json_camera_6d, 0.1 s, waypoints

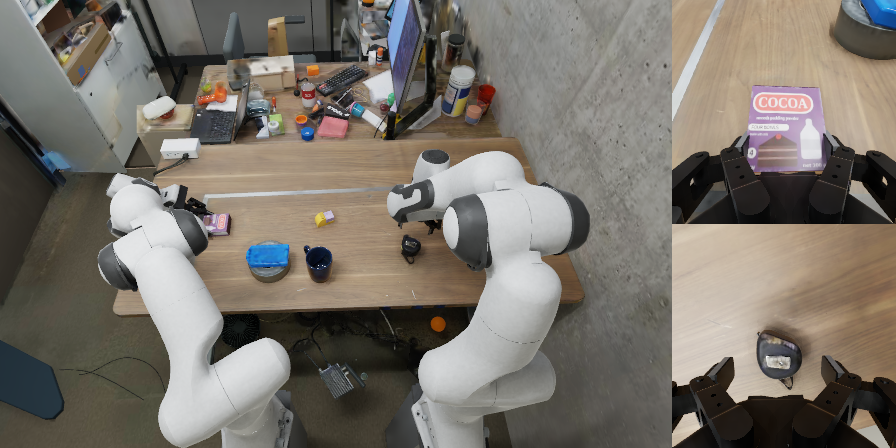R 256 15 1274, 1 58 82, 96 22 -17, 85. L -439 2 1377, 72 37 59, 5 82 -57, 64. Camera 1152, -1 -57 -82
{"right": {"position": [0.256, 0.015, 1.274], "rotation": [0.280, -0.785, 0.552, 0.960, 0.224, -0.168], "gripper": 0.085}, "left": {"position": [-0.439, 0.002, 1.377], "rotation": [0.696, -0.437, -0.569, 0.045, 0.818, -0.574], "gripper": 0.064}}

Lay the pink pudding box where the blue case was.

{"right": {"position": [0.258, 0.016, 1.276], "rotation": [0.290, -0.783, 0.550, 0.957, 0.232, -0.174], "gripper": 0.085}, "left": {"position": [-0.440, 0.002, 1.377], "rotation": [0.698, -0.432, -0.571, 0.040, 0.820, -0.571], "gripper": 0.025}}
